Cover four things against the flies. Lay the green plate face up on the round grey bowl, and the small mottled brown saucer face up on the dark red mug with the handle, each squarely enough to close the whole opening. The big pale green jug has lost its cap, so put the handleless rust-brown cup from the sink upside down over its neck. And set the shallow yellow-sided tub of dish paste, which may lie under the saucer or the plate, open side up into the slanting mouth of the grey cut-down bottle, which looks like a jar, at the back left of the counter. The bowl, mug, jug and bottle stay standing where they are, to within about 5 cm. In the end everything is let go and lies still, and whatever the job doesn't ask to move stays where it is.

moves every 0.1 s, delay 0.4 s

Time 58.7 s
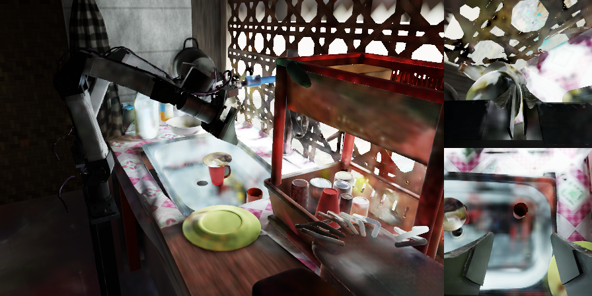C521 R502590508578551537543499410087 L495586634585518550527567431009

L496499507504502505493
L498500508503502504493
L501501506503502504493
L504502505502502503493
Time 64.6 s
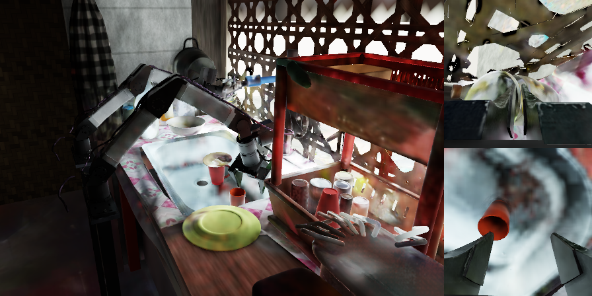C521 R520638514525590535582500443087 L511598668581524553518577438008

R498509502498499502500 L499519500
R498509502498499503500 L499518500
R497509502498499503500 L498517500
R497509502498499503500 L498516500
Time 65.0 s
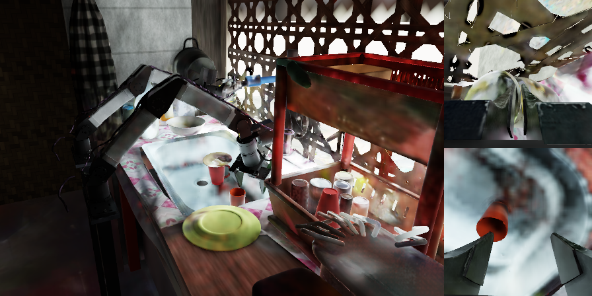C521 R521638515526590535582499443087 L511598668582522553519577439008

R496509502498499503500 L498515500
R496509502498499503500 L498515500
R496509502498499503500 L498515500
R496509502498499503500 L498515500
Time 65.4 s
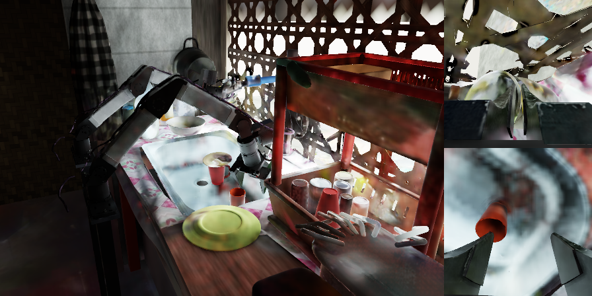C521 R522638515526590535582499443087 L512599668582521553520577439008

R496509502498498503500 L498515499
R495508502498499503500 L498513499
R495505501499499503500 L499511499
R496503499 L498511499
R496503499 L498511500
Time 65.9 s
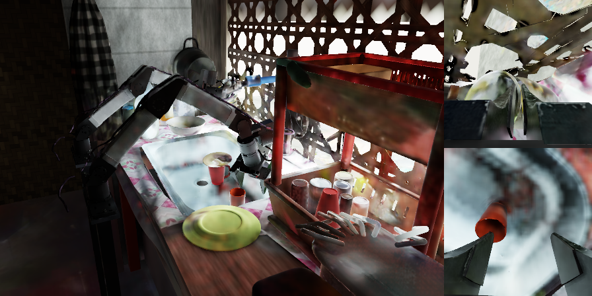C521 R522639515526590535582499443087 L512600668582521553520577439008

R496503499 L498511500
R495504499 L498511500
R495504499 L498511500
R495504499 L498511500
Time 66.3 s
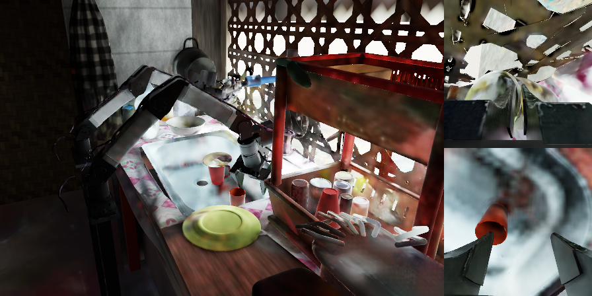C521 R522640515525590535582499443087 L512600668582520553520577440008

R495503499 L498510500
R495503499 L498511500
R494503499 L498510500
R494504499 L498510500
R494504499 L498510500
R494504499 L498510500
